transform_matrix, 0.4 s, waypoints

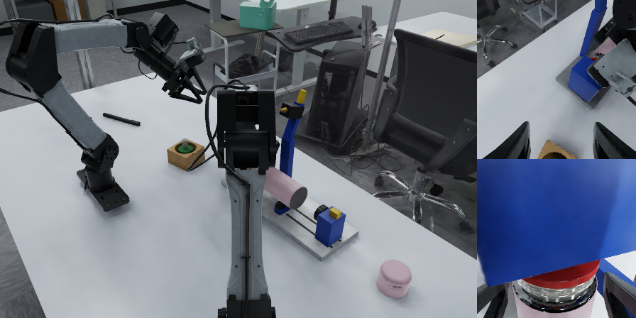R 328 59 78, 36 1 -93, 93 6 36, 79. L 288 262 224, 55 -55 -64, -71 -70 0, 52. Camera -234 -591 692, 50 66 -56, 79 -61 0
right matrix: -0.062 0.932 0.357 0.328 0.998 0.064 0.006 0.059 -0.017 0.357 -0.934 0.078; gripper: 0.079
left matrix: 0.446 -0.710 0.545 0.288 -0.453 -0.704 -0.546 0.262 0.772 -0.004 -0.636 0.224; gripper: 0.052

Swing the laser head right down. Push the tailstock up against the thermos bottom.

right matrix: -0.058 0.930 0.362 0.329 0.998 0.059 0.010 0.058 -0.012 0.362 -0.932 0.079; gripper: 0.080
left matrix: 0.446 -0.710 0.545 0.288 -0.454 -0.705 -0.546 0.262 0.772 -0.004 -0.636 0.224; gripper: 0.044
